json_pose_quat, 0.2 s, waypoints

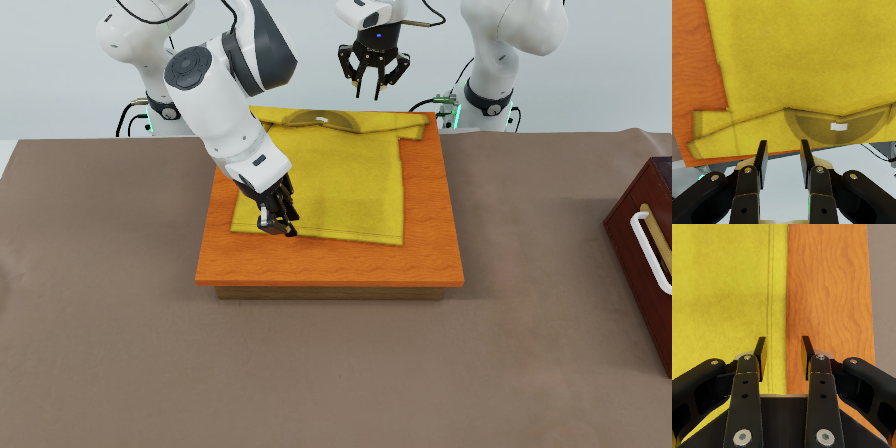R 512 -92 145, 5 33 -94, 99 -12 1, 34. L 242 62 215, 4 -9 -99, -15 -99 9, 34. Camera 1051 -40 870, -59 3 -80, 4 100 1
{"right": {"position": [0.512, -0.092, 0.145], "rotation": [0.110, -0.738, -0.653, -0.130], "gripper": 0.034}, "left": {"position": [0.242, 0.062, 0.215], "rotation": [0.045, 0.996, -0.074, 0.024], "gripper": 0.034}}

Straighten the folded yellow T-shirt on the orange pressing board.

{"right": {"position": [0.511, -0.092, 0.146], "rotation": [0.112, -0.738, -0.652, -0.131]}, "left": {"position": [0.250, 0.044, 0.204], "rotation": [0.046, 0.977, -0.204, 0.053]}}
